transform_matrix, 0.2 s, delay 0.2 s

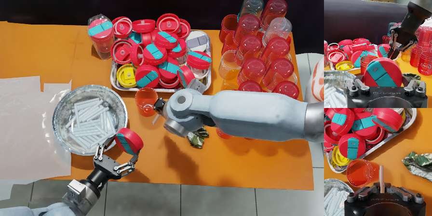R 492 2 111, 33 22 -92, -50 -78 -37, 9. L 392 98 135, 80 -52 -31, -54 -84 3, 82. Camera 115 2 1086, 37 0 -93, -1 -100 0
right matrix: 0.797 -0.503 0.333 0.492 -0.584 -0.782 0.217 0.002 0.152 -0.368 -0.917 0.111; gripper: 0.009
left matrix: 0.277 -0.537 0.797 0.392 -0.139 -0.843 -0.520 0.098 0.951 0.033 -0.308 0.135; gripper: 0.082

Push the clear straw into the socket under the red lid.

right matrix: 0.769 -0.550 0.325 0.488 -0.637 -0.702 0.319 0.019 0.052 -0.453 -0.890 0.138; gripper: 0.000
left matrix: 0.275 -0.540 0.795 0.394 -0.138 -0.841 -0.523 0.095 0.951 0.034 -0.306 0.135; gripper: 0.071
